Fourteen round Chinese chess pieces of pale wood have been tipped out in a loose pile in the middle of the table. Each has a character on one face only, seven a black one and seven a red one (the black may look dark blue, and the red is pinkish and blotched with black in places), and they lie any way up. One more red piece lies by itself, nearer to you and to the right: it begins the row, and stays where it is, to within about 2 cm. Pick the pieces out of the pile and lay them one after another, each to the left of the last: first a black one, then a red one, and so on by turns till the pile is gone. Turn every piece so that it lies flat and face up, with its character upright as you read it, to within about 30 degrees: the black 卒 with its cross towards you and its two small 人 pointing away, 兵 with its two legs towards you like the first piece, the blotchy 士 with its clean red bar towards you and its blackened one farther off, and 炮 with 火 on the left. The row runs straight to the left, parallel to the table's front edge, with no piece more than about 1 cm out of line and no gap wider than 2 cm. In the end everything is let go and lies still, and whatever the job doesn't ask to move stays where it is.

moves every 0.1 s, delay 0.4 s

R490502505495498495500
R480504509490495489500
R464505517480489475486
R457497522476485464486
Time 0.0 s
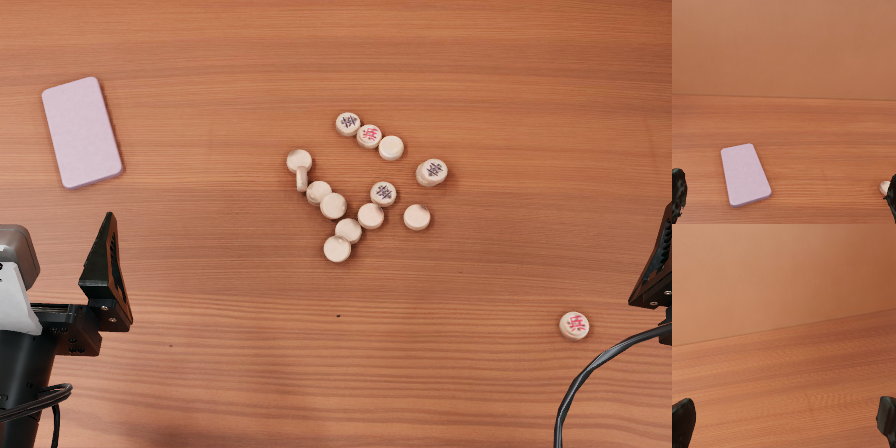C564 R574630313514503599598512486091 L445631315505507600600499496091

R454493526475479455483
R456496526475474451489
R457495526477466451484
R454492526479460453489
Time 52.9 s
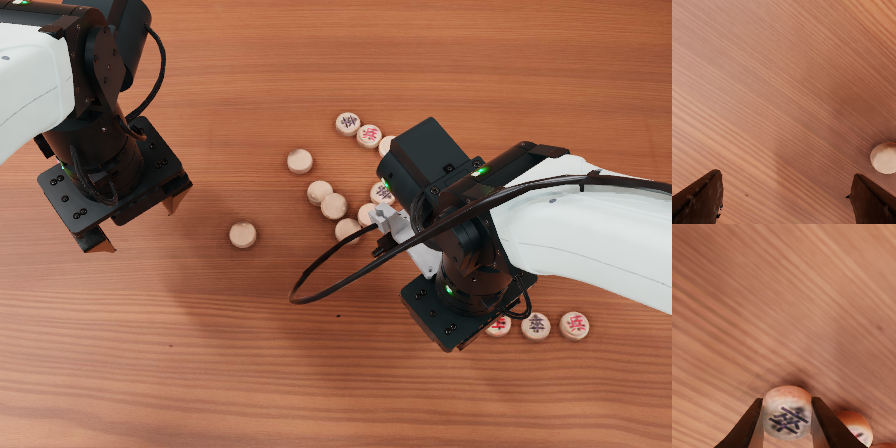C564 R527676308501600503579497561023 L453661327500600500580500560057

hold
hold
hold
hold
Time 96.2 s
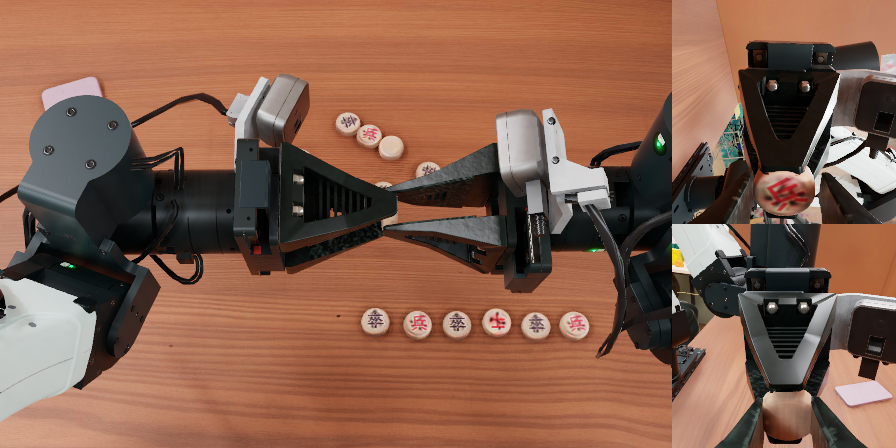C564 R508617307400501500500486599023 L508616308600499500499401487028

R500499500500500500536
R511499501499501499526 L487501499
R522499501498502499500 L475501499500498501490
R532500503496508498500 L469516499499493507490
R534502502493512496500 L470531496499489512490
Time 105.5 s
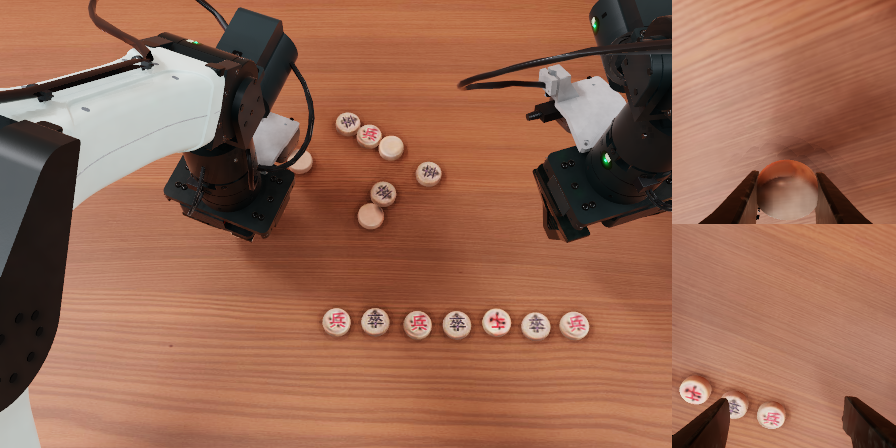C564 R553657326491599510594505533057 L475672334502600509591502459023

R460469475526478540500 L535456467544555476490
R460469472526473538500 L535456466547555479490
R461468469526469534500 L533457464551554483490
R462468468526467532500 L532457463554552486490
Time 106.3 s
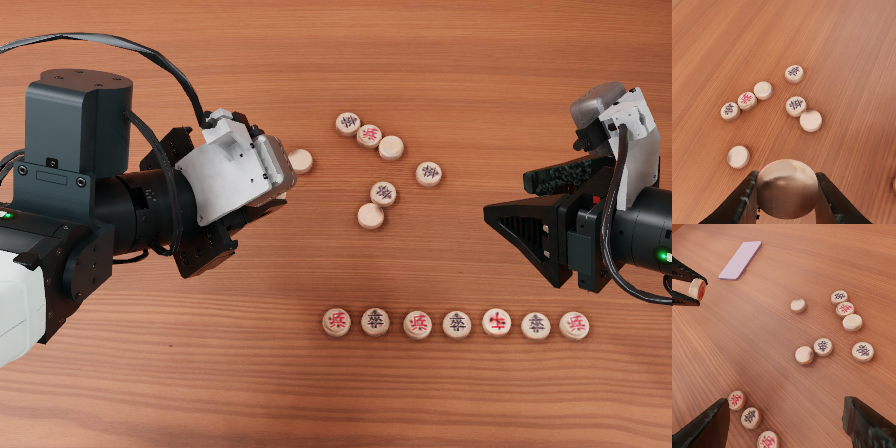C564 R532635321424542549563531571057 L487643327571553545534530411023

R475485468510472510500 L524467455557538496490
R477488469507474507500 L523472454554535498490
R482491474504479504500 L520479458542529500490
R486493479502484502500 L515485463532523500490
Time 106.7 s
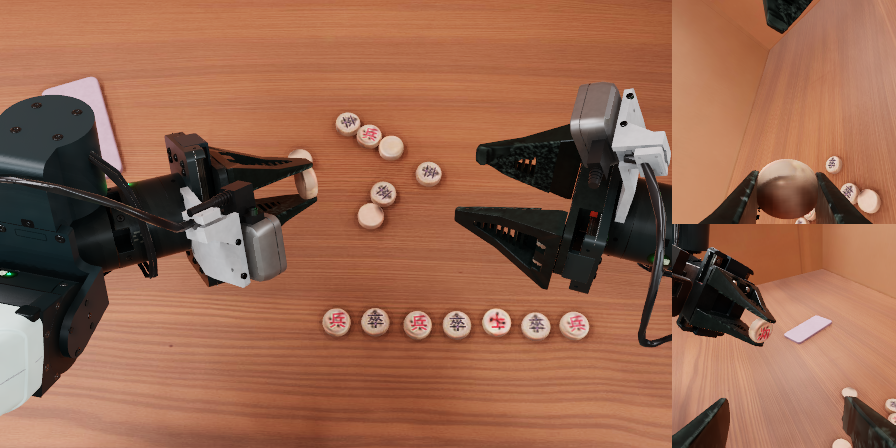C564 R522623316405510531532509594057 L495629321592518535507581441023

R492495487500490501500 L509489473521516500490
R497495493501494500500 L506493481512512500490
R500497496 L504495485507509500490
R500497497 L503495487505508500490
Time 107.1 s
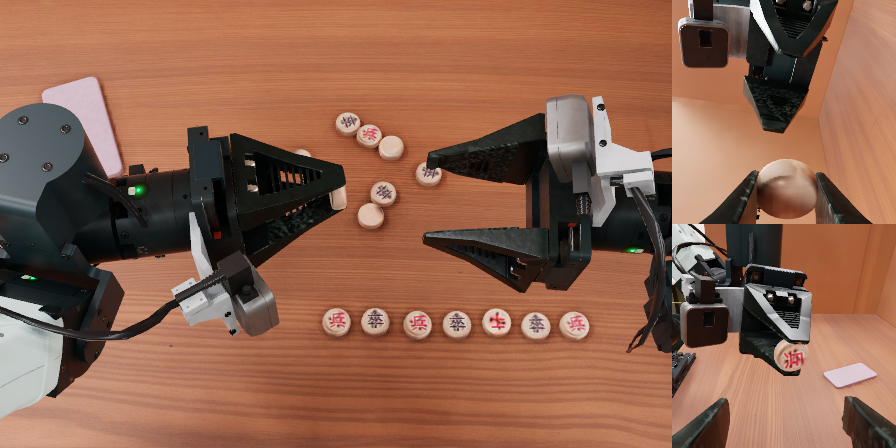C564 R515618310400500507507496600057 L501619313599501513500600490023

R500496497503499501500 L503494488505507500490
R500497497503499501500 L503494489505507500490
R500500497 L502494491504505500490
R500502498 L501494494503503500490
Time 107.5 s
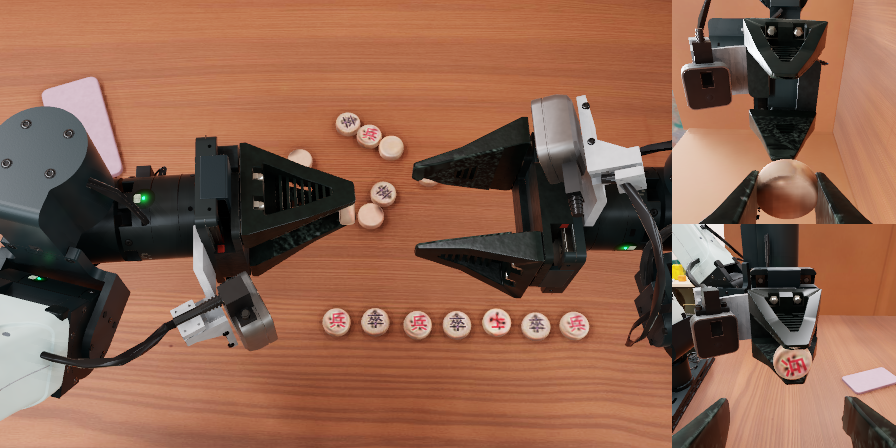C564 R513617308400500501501498600057 L502618310600500507500600501023

R500502498 L500495497
R500502499 L500495498
R500502499 L500497500
R500502499
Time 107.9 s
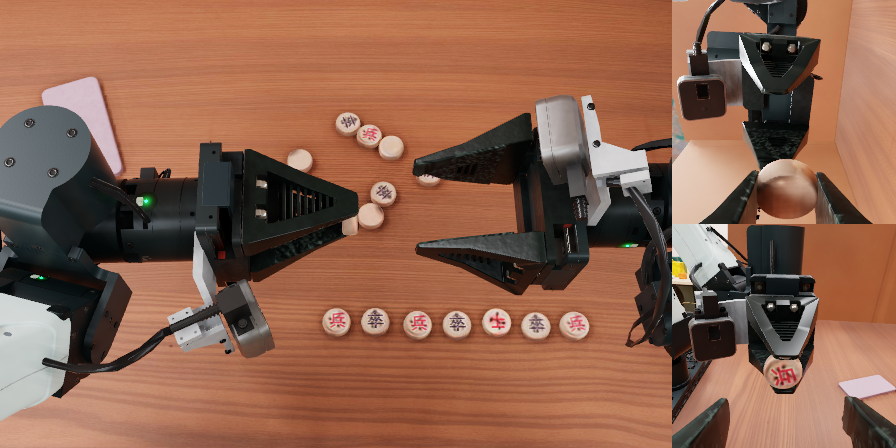C564 R513616308400499500500494600057 L502618308600500502500600503023

R501502499
R501503499
R500502499
R500502500
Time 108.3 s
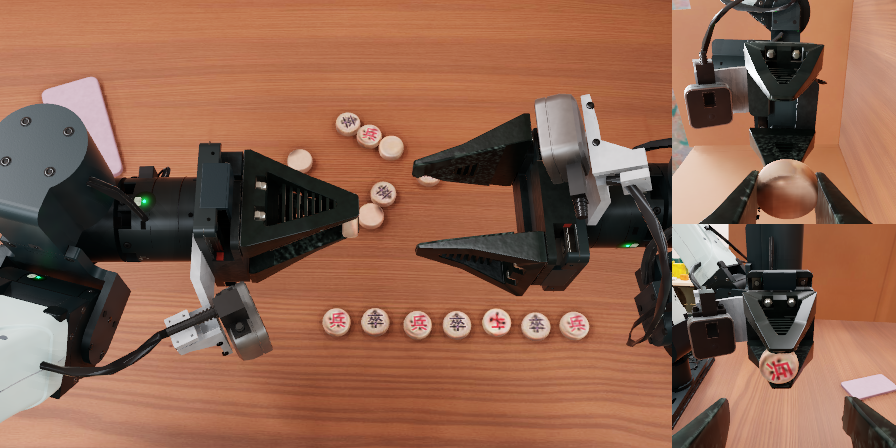C564 R513616308400499500500495600057 L502617307600500501500600505023

hold
hold
hold
hold
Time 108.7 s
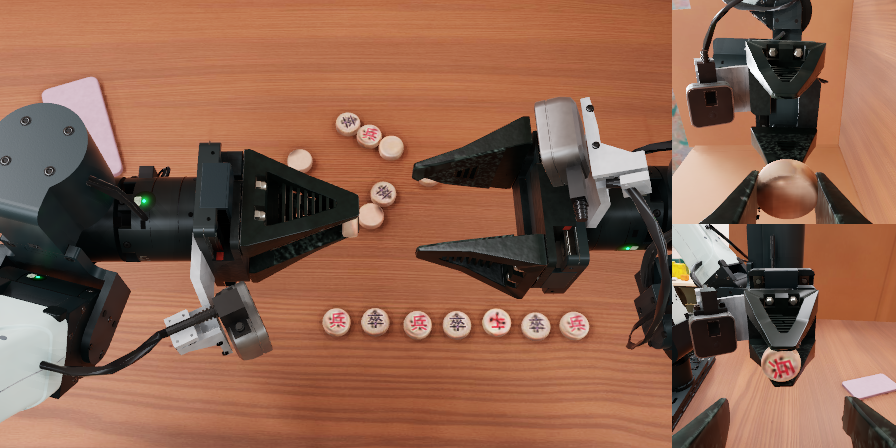C564 R513616307400499500500495600057 L502617307600500501500600505023

hold
R492500498
R484500496
R475500497
R472499501501503501500
R476498505502504501500
R482497509502505501500
R490495510503506501500
R495493510504505501500
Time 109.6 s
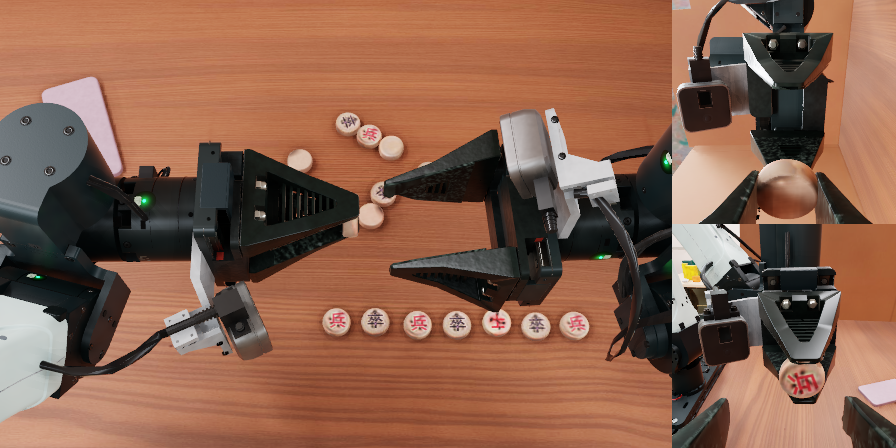C564 R508617304400500495495497600057 L502617307600500501500600505023

R498492509504504501500
R499492508504503501500
R499492507504503501500
R499492507504502501500
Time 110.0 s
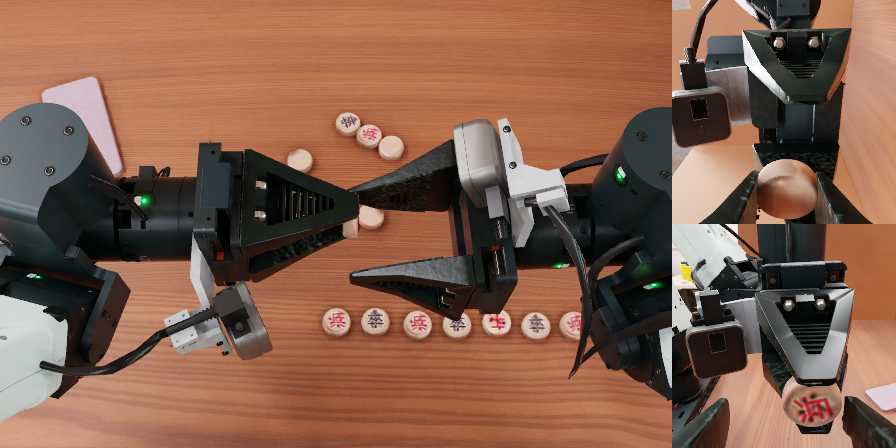C564 R502618304400500496496499600057 L502617307600500501500600505023

R499492506504502501500
R499494504503501500500
R499497502
R500497501
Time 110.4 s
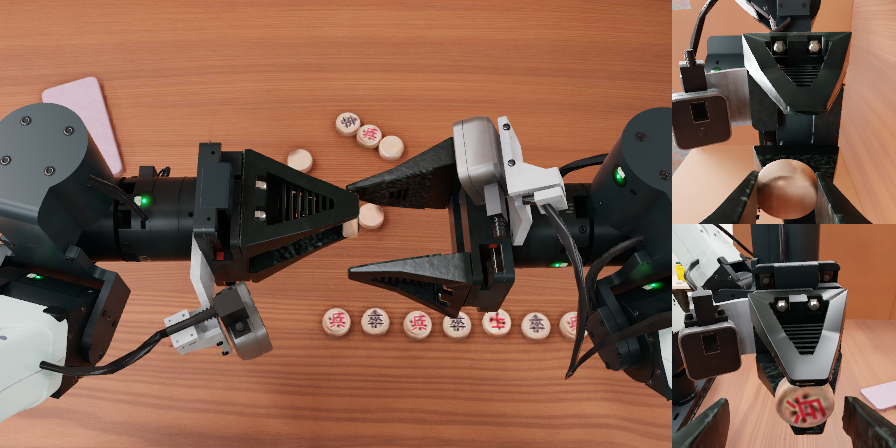C564 R502618305400500498498499600057 L502617307600500501500600505023

R500497499
R500498499
R500498499
hold
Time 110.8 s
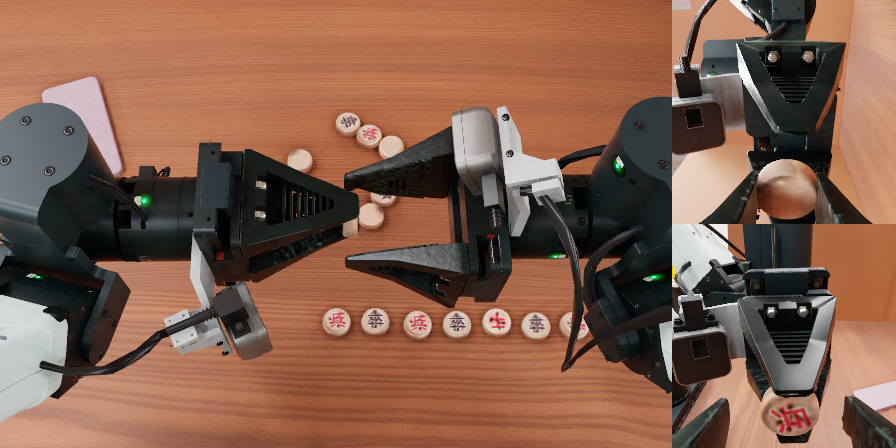C564 R501617306400500499499497600057 L502617307600500501500600505023

hold
hold
hold
hold
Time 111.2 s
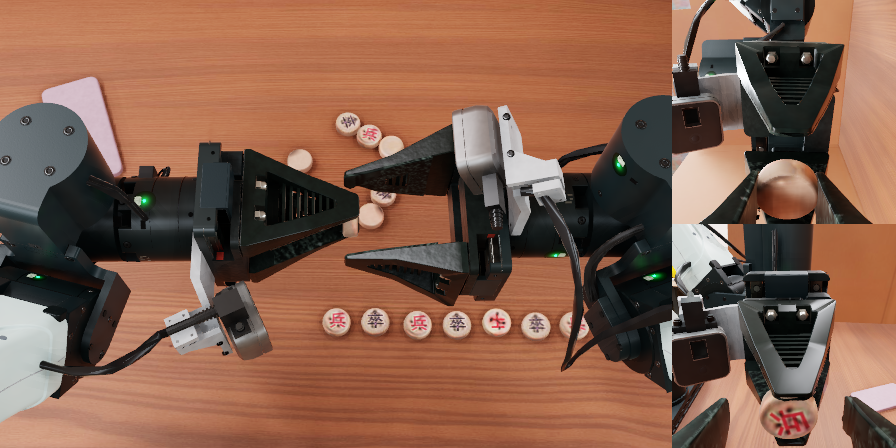C564 R501617306400500499499496600057 L502617307600500501500600505023

R500500499500500500470
R500500499500500500470
R500500499500500500460
R500501500499500500471
R500501499499499500477
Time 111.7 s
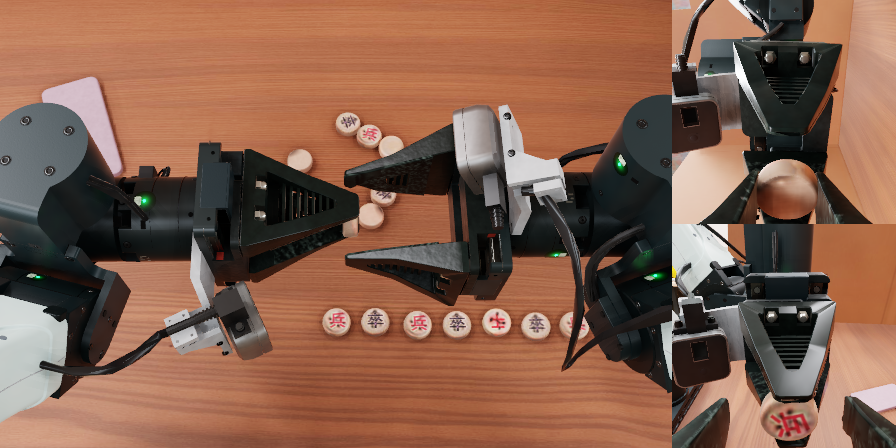C564 R501616306400500499499495600050 L502617307600500501500600505023

R500501499499499500477
R500501499500500500477 L500500500500500500536
L500500500500500500536
R511502500499500500490 L500500500500500500526
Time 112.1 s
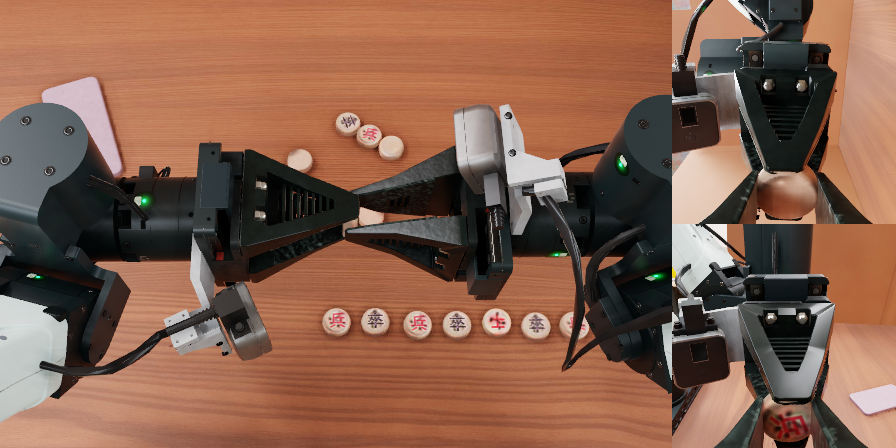C564 R501616306400500500500495600023 L502617307600500500500600505023

R522502501498501500490
R536508502490509497490 L488500500499499500500
R546516502482516494490 L475501500498498500500
R547522503479522491490 L482519518488491505500
R544524507481525489490 L495540533477484510500
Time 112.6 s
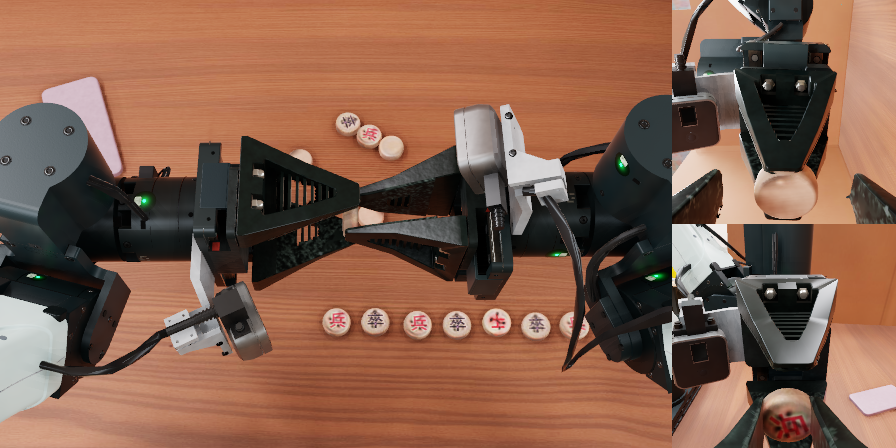C564 R501616306400499500500495600023 L502617307600500500500600505057

R544530513481530485490 L515549548477477522492
R547533520480534480490 L527549561479472532492
R551533526478537474490 L532550564485473544492
R555533529476538469490 L528552568488475553500
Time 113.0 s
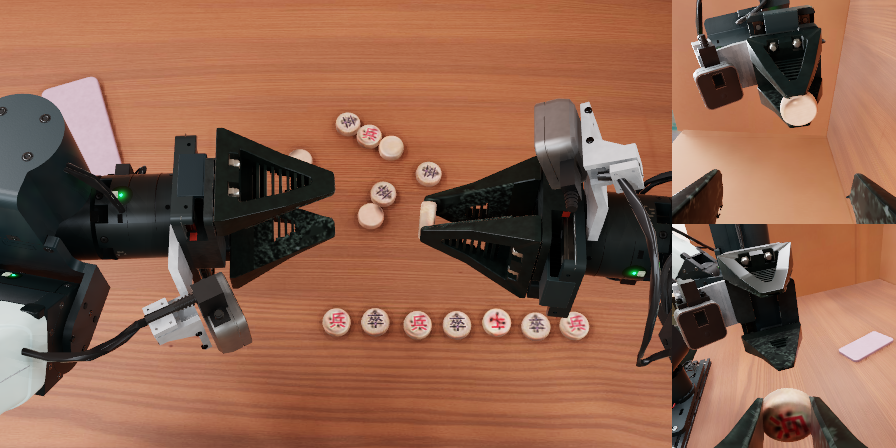C564 R516620307402509517519521596023 L498620310600504506497600492057

R559536530472538464490 L523553566492481558495
R563541529468538461490 L519551565496487560500
R569545528464536458490 L515549560500494557500
R573549525460534457490 L513548555502500553500
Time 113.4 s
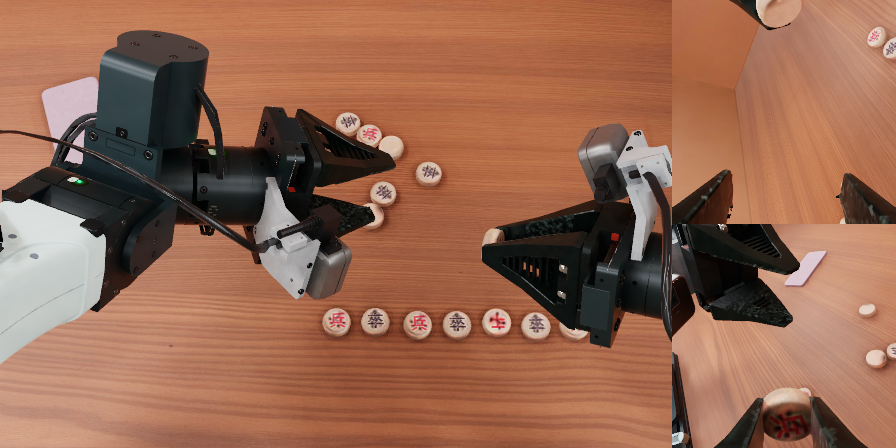C564 R528631308413534537549544575023 L508633321591537517473587459048

R573548522462528458490 L509550546503504547500
R572545521465522460490 L507552539504507542500
R560535515473516469490 L502549528503507532500
R548525511482511477490 L498545520503507523500
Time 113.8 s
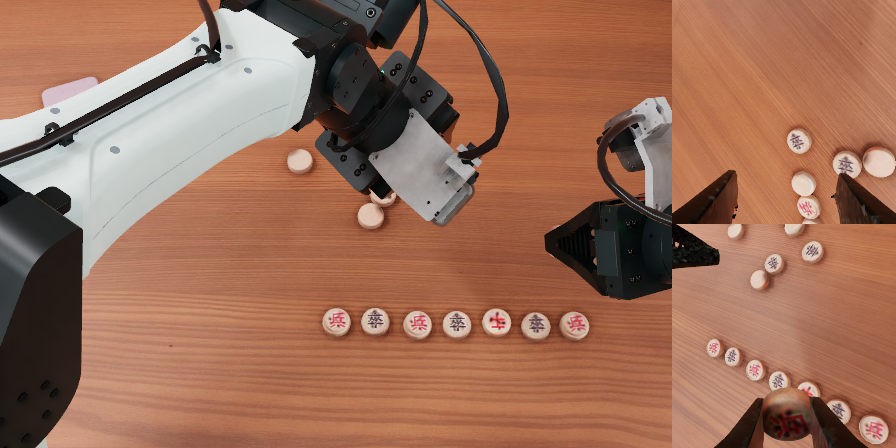C564 R547645315453581536588538528023 L520650339542590515430542442044

R533512505491507485490 L495530512502504514500
R521505502496505491490 L494519506501503508500
R513502500498504495490 L496513503500502504500
R509502499498503497490 L498513500499502503500
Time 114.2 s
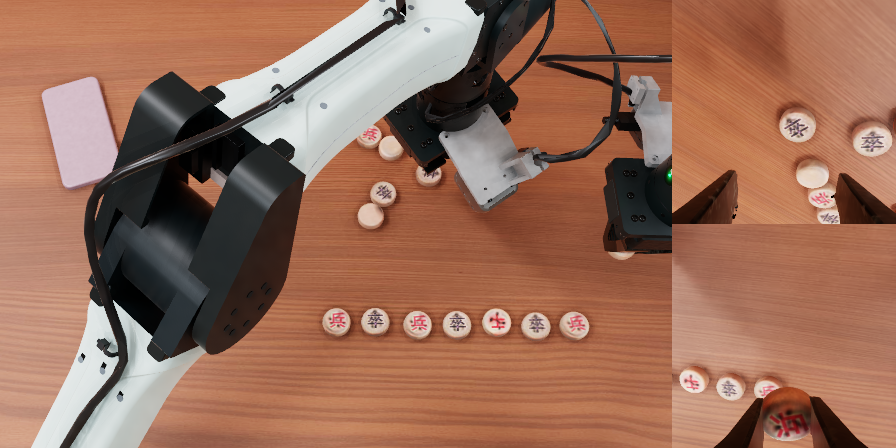C564 R564658321489599505599511501023 L525663349503599515416511448044

R508502499498503498490 L498513498498502503500
R507502499498503498490 L498513498497502502500
R505502500499503499490 L499513498497502502500
R503502500 L500511499
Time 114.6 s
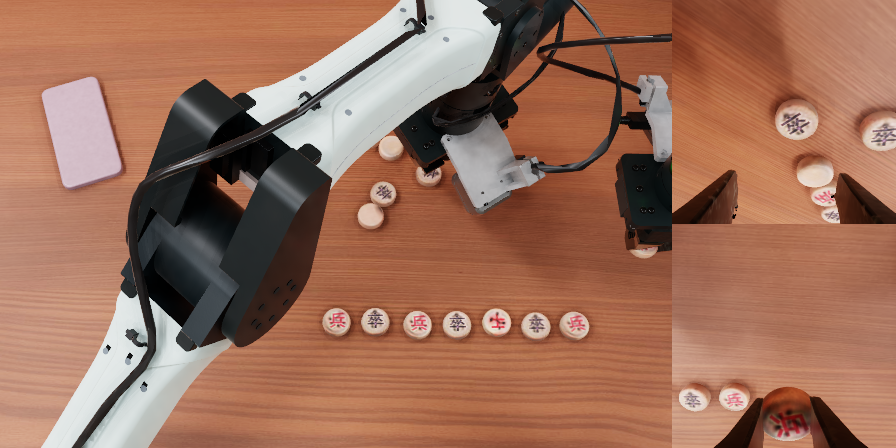C564 R569660322497600501600503499023 L524666351496598518414506449044

L500506500
hold
hold
hold
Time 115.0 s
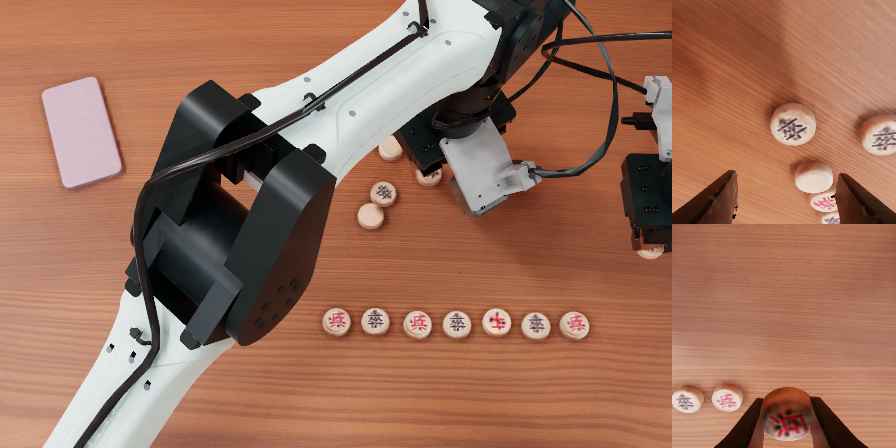C564 R570660321499600500600501496023 L523669351495598517413504450044

hold
hold
hold
L499507499499499500500
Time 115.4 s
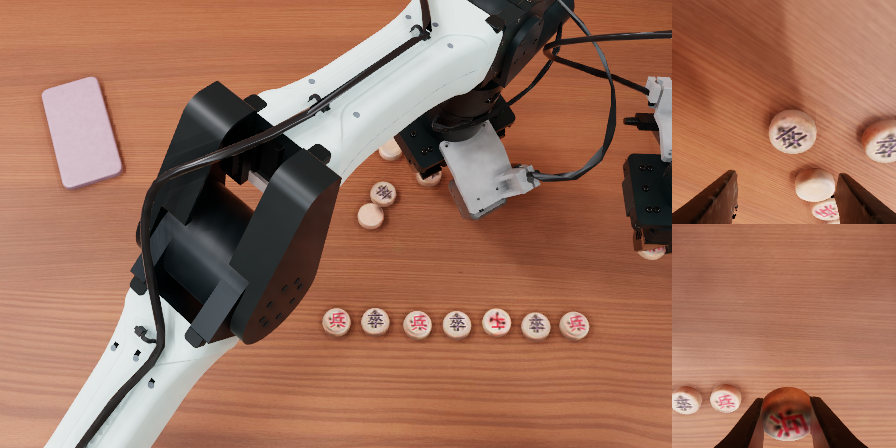C564 R571660321499600500600501495023 L524670351494598516413503451044

L499515498498499501500
L499521497497499502500
L499527496496499502500
L500524497496499501500
L500518497497499500500
L501511498
L501507498
L500506497
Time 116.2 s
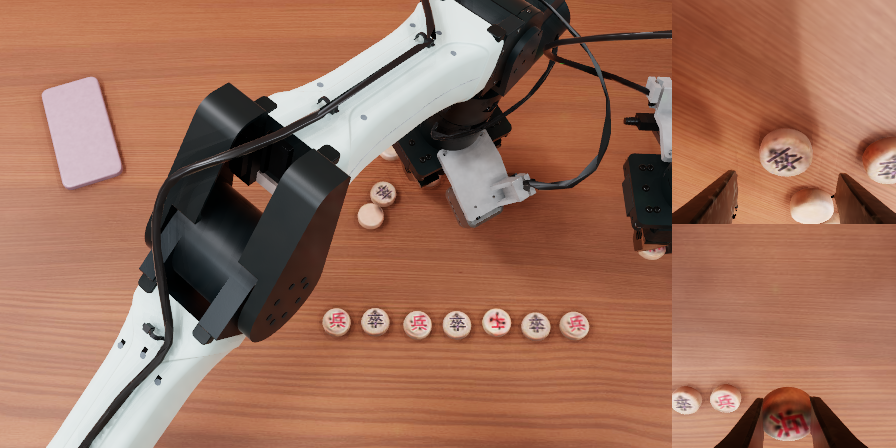C564 R571660321499600500600501495023 L523675350492599514413500451044

L500506497
L500506497
L500506497
L499506497
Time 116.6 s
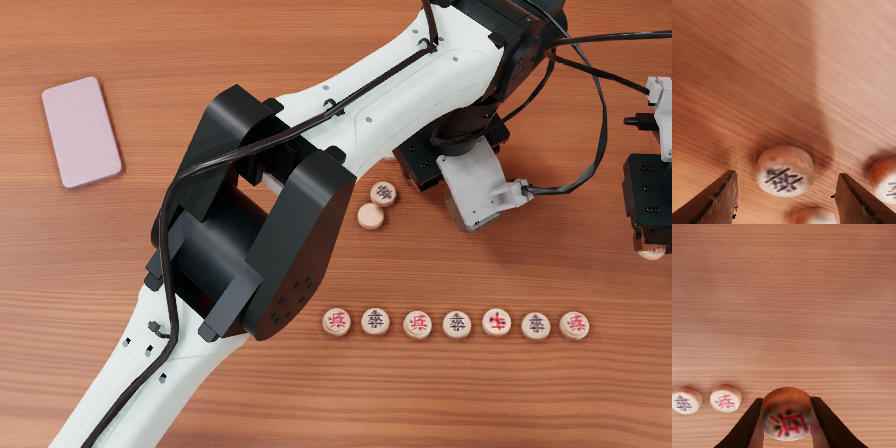C564 R571660321499600500600501495023 L523677350492599513413499451044

L498506497
L498505497
L498504498
L499502499
hold
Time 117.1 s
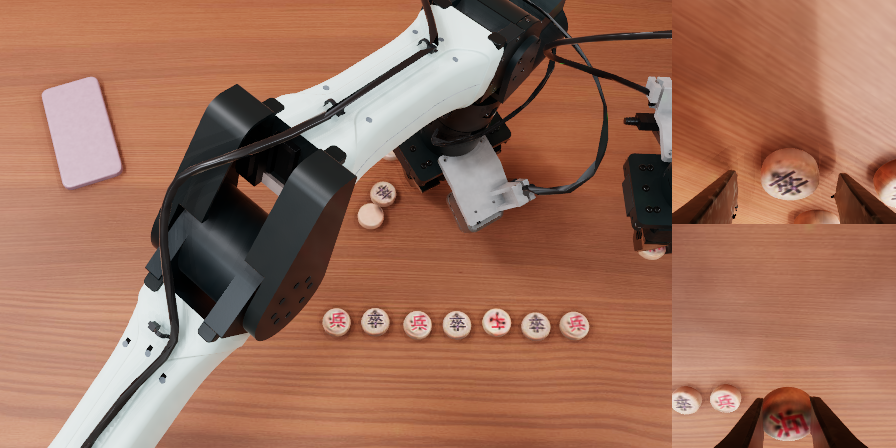C564 R571660321499600500600501495023 L524677350493599513413500451044

hold
hold
L500500501500500500471
L499500501500500501471
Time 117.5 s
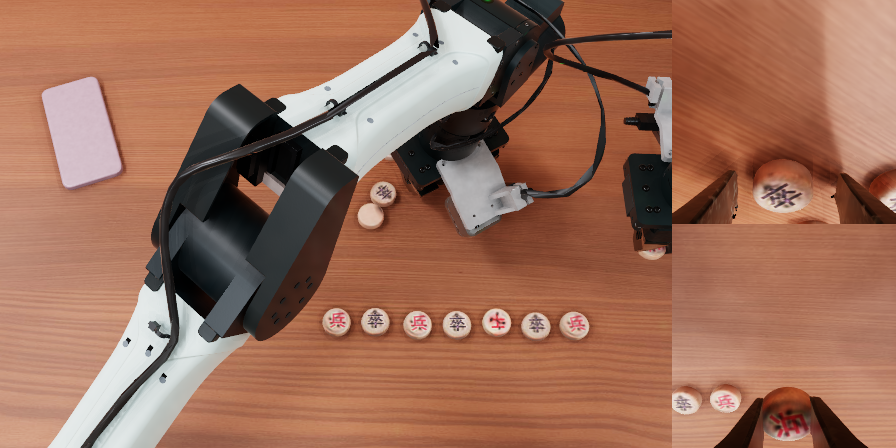C564 R571660321499600500600501495023 L523678350492599512413499450044

L500500501500500500472
L501499502501500500478
L503480504504500498478
L505461506507500495478
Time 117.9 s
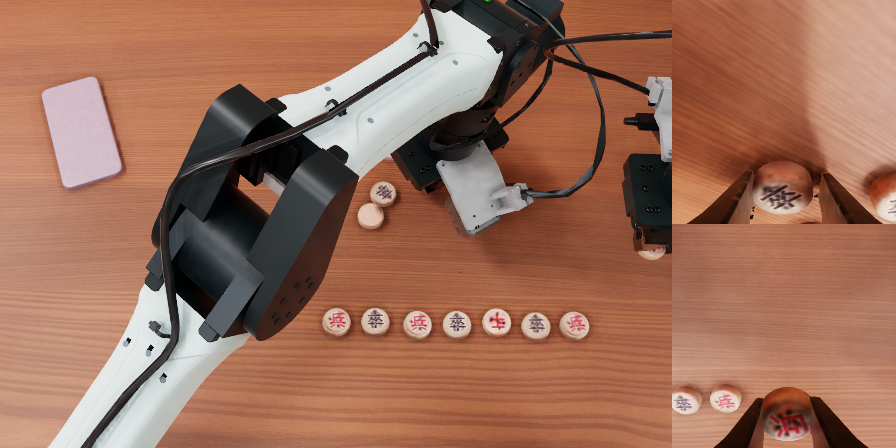C564 R571660321499600500600501495023 L523678350492599512413499450026

L497449497506488494490
L489437488505477492490
L475441471504457491490
L466454458504442489490
L461471451502431490490
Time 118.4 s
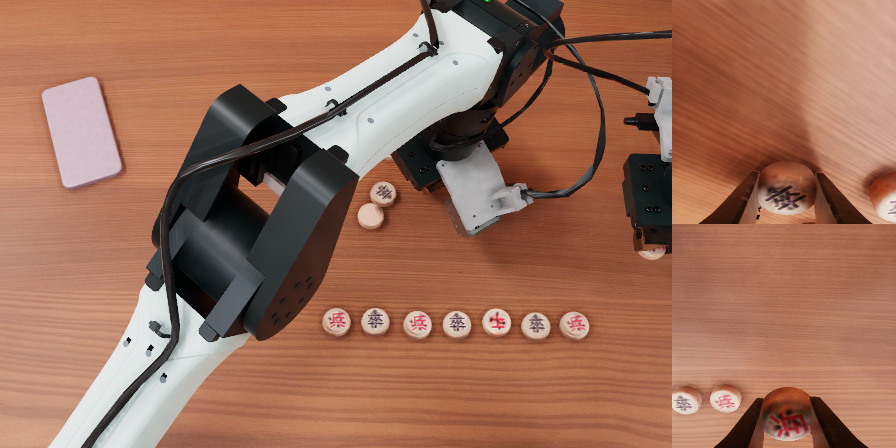C564 R571660321499600500600501495023 L523678349492599511414499449023

L460480450501425491490
L460484453501422492490
L460484454502421493490
L459489454503421495490
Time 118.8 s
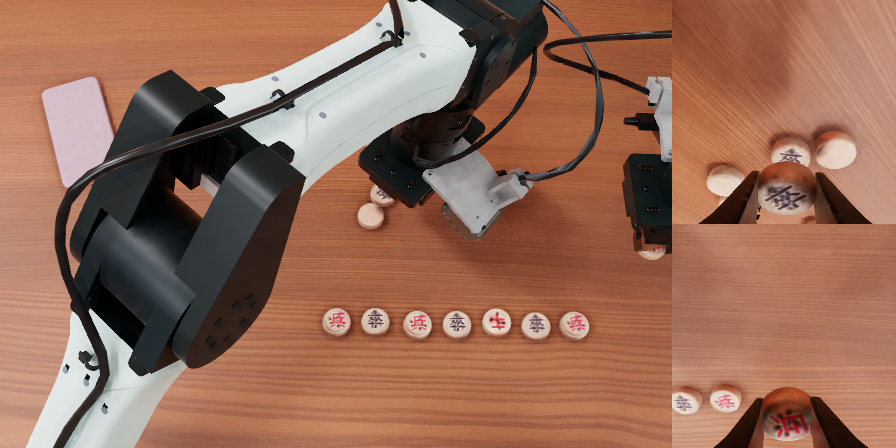C564 R571660321499600500600501495023 L514667338492599509440502420023

L459496453503422496490
L472510468503436497490
L485521484503450497490
L494519494502468499490
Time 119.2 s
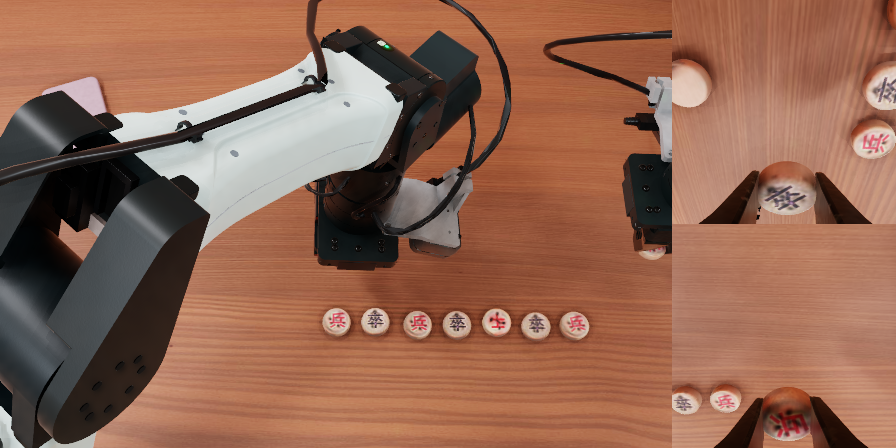C564 R571660321499600500600501495023 L499667321490599501509501400023

L494514493498481501490
L496511495497490502490
L497511495497495501490
L498507497498497500490
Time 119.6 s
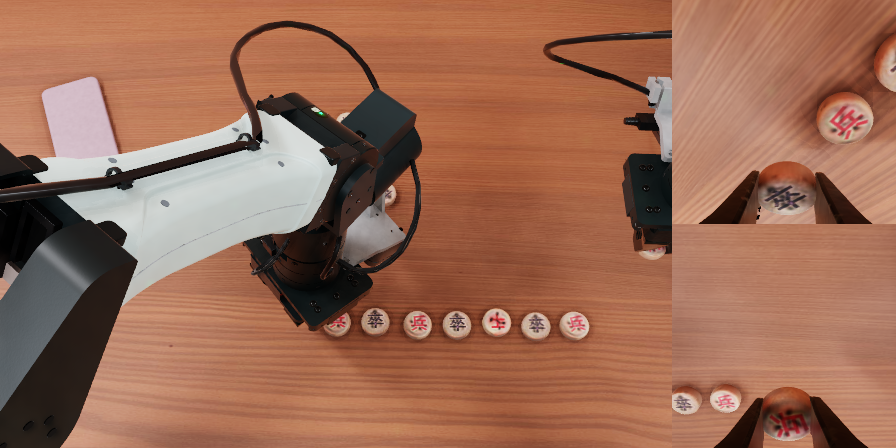C564 R571660321499600500600501495023 L491672311492600497564503423023

L498505497
L498502498
L497501498
L497500499
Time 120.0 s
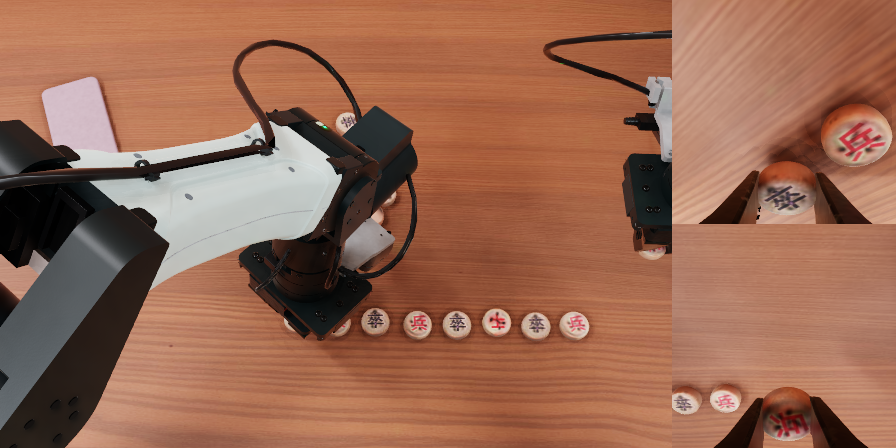C564 R571660321499600500600501495023 L490676310491599493572502431023

L497500499
L497499499
L497499499
L498499499
